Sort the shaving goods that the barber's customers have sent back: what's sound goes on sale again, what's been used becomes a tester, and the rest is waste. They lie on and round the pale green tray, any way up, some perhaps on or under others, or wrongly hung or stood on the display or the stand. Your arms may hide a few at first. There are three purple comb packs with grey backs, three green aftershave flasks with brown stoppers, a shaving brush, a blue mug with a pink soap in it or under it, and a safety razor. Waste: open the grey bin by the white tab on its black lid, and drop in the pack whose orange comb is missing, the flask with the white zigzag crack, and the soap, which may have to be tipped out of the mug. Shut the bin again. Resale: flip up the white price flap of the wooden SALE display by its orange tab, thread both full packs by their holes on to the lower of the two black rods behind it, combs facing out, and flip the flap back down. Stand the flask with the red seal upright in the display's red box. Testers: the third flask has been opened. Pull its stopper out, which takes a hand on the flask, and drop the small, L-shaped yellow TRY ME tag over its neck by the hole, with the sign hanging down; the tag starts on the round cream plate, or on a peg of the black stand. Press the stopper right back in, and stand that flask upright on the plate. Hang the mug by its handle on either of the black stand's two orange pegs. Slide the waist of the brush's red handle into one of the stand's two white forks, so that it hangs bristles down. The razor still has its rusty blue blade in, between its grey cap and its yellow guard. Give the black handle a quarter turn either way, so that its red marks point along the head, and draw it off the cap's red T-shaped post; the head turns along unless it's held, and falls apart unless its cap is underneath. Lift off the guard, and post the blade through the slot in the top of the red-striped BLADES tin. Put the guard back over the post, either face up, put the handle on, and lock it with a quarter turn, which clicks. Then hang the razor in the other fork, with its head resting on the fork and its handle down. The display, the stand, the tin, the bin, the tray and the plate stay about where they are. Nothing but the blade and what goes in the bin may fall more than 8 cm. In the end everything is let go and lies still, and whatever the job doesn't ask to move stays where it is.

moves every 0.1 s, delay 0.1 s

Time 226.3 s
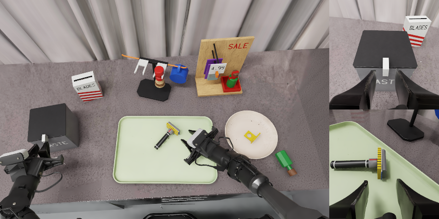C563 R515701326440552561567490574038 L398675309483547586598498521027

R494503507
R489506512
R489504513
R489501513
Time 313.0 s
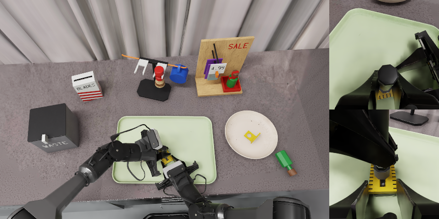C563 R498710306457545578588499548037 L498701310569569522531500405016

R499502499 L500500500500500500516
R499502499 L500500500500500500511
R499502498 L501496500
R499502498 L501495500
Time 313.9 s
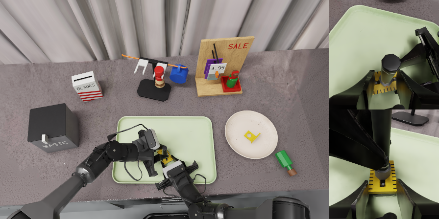C563 R498710306457545578588499548037 L494698309568570522531500405030

R501491499500499498490 L483477496
R503479499500499497490 L492486499
R502469503504497495490 L498494500
R501459509508497496490 L500496500
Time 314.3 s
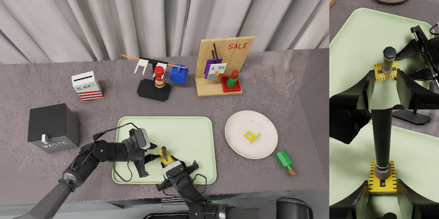C563 R498709305457549576586496551037 L489693307568570522531500405030

R502460518514496494490 L501496499
R504461526519495492490 L501496500
R506465529521494491490 L501496500
R505467529522493490490 L501497500
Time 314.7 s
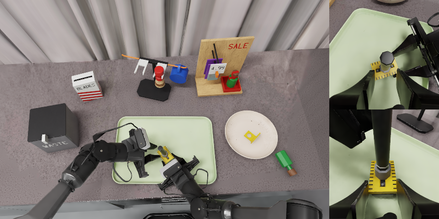C563 R499707308457549576579480558037 L489693307568570522531500405030

R506469528522493488490 L501498500
R507471527522493487490
R508471528522493487490
R509470528522493487490
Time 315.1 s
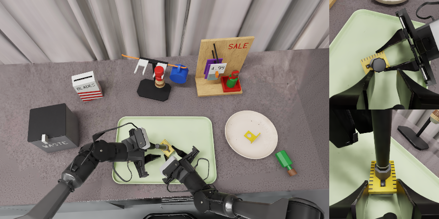C563 R500706314455545577566458562037 L489692307568570522531500405030

R509467529522494487490
R509464529522494487490
R509462529522494488490
R509459529523494488490
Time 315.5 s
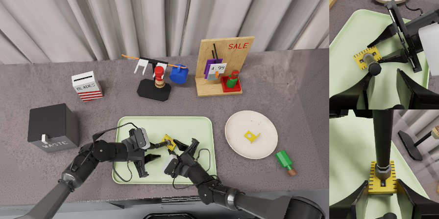C563 R503705320454543578547437562037 L489692307568570522531500405030

R509457529523494488490
R509457529524494487490
R510459528523495486490
R510460527524495486490
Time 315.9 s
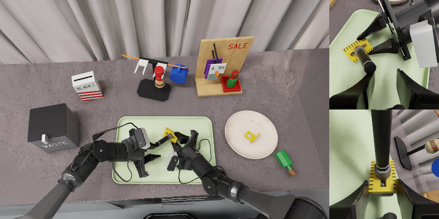C563 R505702327453540578527422556037 L489692307568570522531500405030

R510460527524496487490 L491494504496494502500
R509460527524496487490 L483488508491488504500
R508461527524496487490 L483487516488483505507
R508460526524496488490 L487490523487481507507
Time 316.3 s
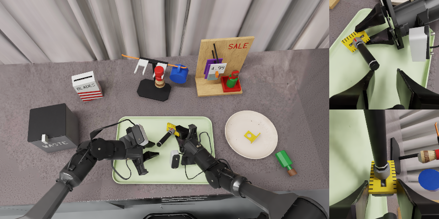C563 R507700332452537580503410544037 L487689309566572523538495408032

R507460526525496488490 L492495529487480507500
R506459527525497489490 L495501533486479508500
R504457528526497490490 L497504534486478508500
R502454529527497491490 L499505534487478508500
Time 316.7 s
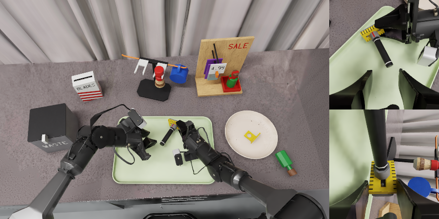C563 R509699338452535580477406527037 L484685319554580526561483423037

R498449531530496493490 L501505533487479508500
R494445532532496495490 L502505532488479509500
R491443530531496499490 L503503530491482508500
R491442526529497503490 L503501526495486506500
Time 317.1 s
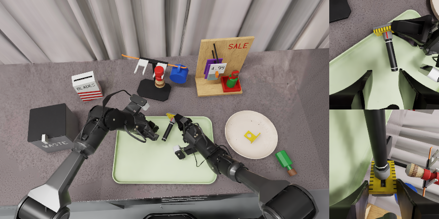C563 R507698344450529581462408509037 L485686328544586524577477440037

R492442522526498505490 L503499522498490505500
R493442519524499507490 L502499519500493504500
R495444517522500508490 L500499512501496503500
R496445516521500510490 L498499507502498503500
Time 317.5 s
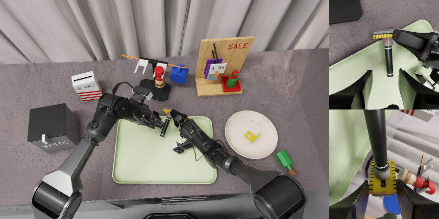C563 R503697349446521581455411493037 L487686335539589523584476452037

R497446516520501510490 L497499504503500503500
R498447516520501510490 L497499504504500503500
R499448515519501510490 L497499504504500503500
R499449514518501510490 L497499504504500502500
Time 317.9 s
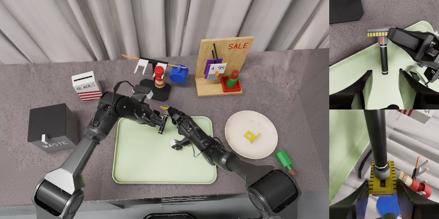C563 R501696352444516581455412486037 L487686335538590523585477452037

R501449511516501510490 L497498504503500502500
R502450509515502511490 L498498503
R504451507514502511490 L499498503
R504450507513503512490 L500498502
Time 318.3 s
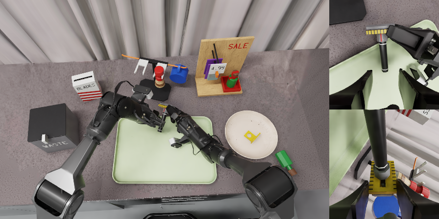C563 R500696353443514581454413482037 L486686336536590524585479452037

R504451507512503512490 L501498502
R504451506512503512490 L501498501
R504453505512502511490
R503458504511502509490
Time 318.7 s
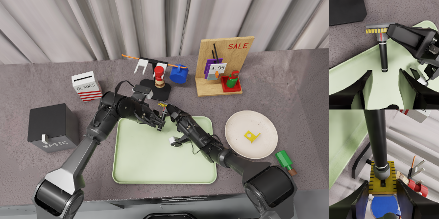C563 R500694354443511581456412481037 L486686336536590525585479452037

R502467502509501507490
R501479500506500504490
R500491499503500502490
R500498499
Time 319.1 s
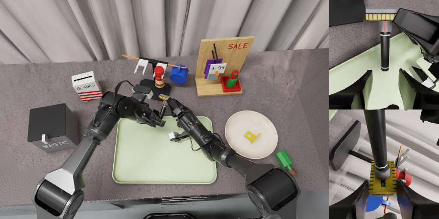C563 R501684355444500583462411474037 L486686336536590525585479452037

hold
hold
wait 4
L504507505502499499500
L508514508503498499500
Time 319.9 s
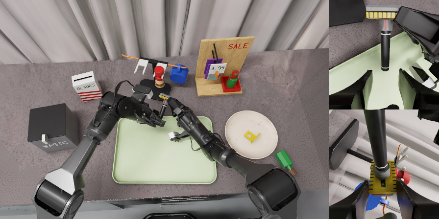C563 R501684355444499583463411474037 L486686336536590526585479452037

L508516508
L507518505
L505519504
L504521503
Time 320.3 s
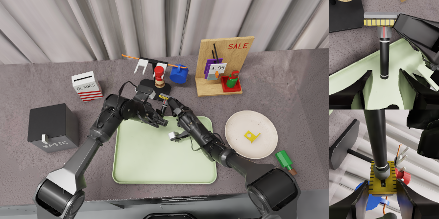C563 R501684355444499583463411474037 L488688338537588529585480452037

L504520502
L504518501
L503517501
L503517501
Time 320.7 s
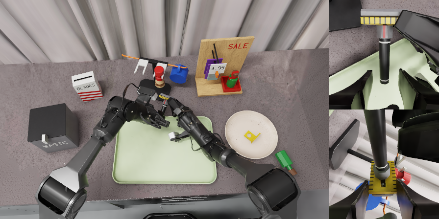C563 R501684355444500583462411474037 L490692339537588529585480452037

L502517501498499502500
L501514501498499502500
L500511500
L499509500
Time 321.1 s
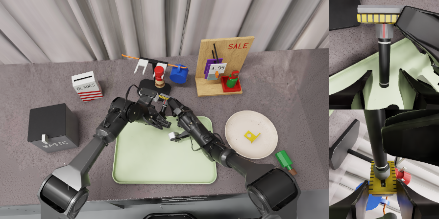C563 R501684355444500583462411474037 L491694339536588529586481452037

L499508500
L499508500
L499508500
L499507500498500501470
L500505500499500501470
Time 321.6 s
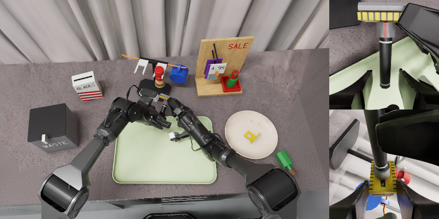C563 R501684355444500583462411474037 L490696339536589528586481452024

L500503500499500500483
L500501500500500500492
L499501500500500500492
L500501500500500500492
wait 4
R500499500500500500515
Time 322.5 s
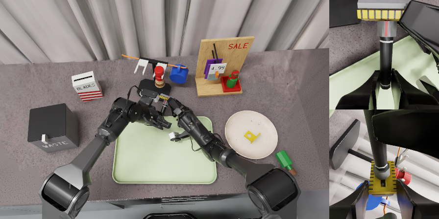C563 R501684355444500583462411474037 L491697339535589528586481452015

R500499500500500500515
R500499500500500500510
L500496501
L500495501
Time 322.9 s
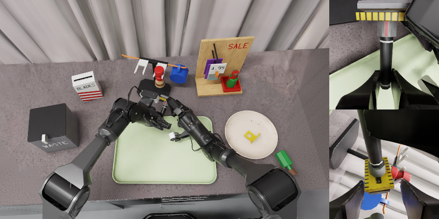C563 R501684355444499583463411474051 L490698339535590527586481453015

L500496501
R505500491 L500496501
R511500482500499500500 L500496501
R517503474 L500496501
R520506471 L500496501
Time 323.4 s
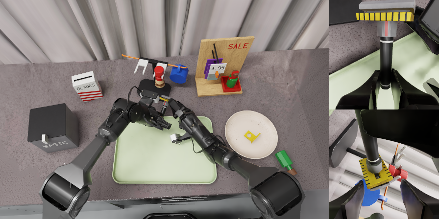C563 R504682351444498583464411473051 L490698339535590527586481453015

R515508480 L500494504505499498490
R508508490 L500493507509498496490
R503507498 L500491510512497495490
R502508500 L500491511514497494490
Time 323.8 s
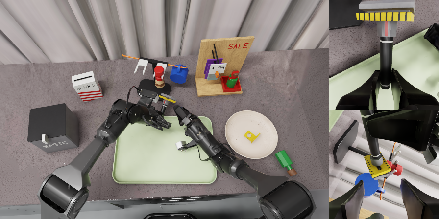C563 R507682346444497582464411472051 L490697341537587532586481453015

R502509500 L496491511517496493490
R502509500 L493491511521496492490
R501508500 L489489513524495492490
R501506500 L487487517525494492490
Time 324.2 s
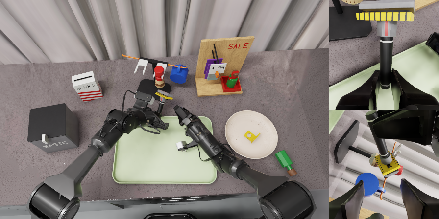C563 R508682346443497582464411472051 L489695343540578548587483454015

R500505500 L486484520526493492490
R500504501 L486482521527493492490
R500504501 L485481523527493491490
R500503501 L484480524528493491490
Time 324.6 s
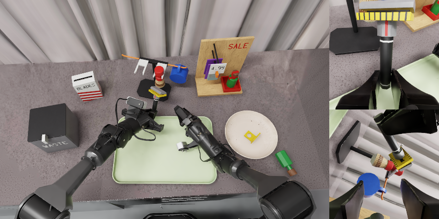C563 R508683346443498582464411473051 L484693347541561568589489456015

L483479525528493491490
L483477525528493492490
L485478526526493492490
L486480527525492493490
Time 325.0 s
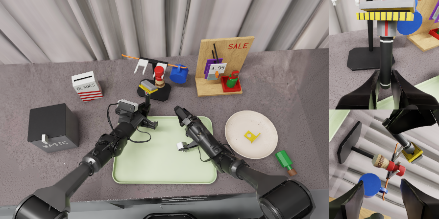C563 R508684346443499582463411473051 L478688354538536585592493461015

L487489525522493494490
L488494522519494495490
L490496518517495496490
L493496515515496497490
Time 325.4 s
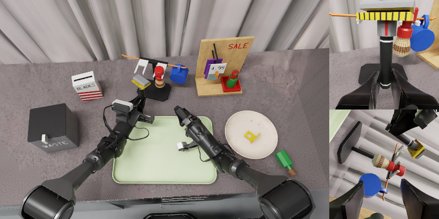C563 R508684346443499582463411473051 L474688360534521592594495467015

L495496511514496497490
L495496510513496497490
L494495508513497497490
L495494507512497498490
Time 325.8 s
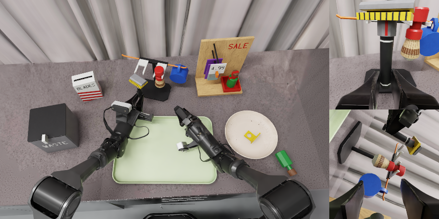C563 R508684346443499582463411473051 L472690364530511595596495471015

L496493506512498498490
L497493505511498498490
L497494504510498499490
L497495503508498499490
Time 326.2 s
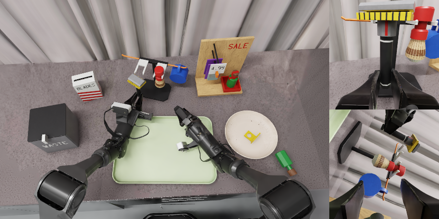C563 R508684346443499582463411473051 L471690366528506596596496473015

L499493505507499499490
L501492506507500499490
L502490508507500499490
L502486508508500499490
